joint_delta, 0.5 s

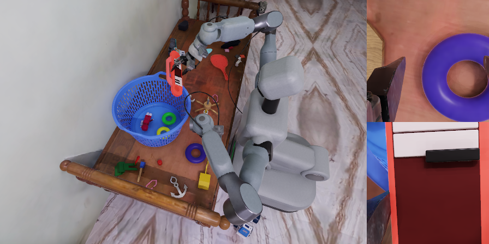R joints -84 -45 71 100 44 -4 -53, 540 -147 354, 51 34 -79, 69 39 61, 74. L joints 89 30 -74 -129 -37 -25 78, 244 157 180, -14 -22 -97, -21 96 -18, 56. Camera 241 638 1180, 16 -49 -86, -95 -31 0

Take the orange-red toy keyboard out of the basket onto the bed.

R515556475468474556412459 L451366636519583465523499
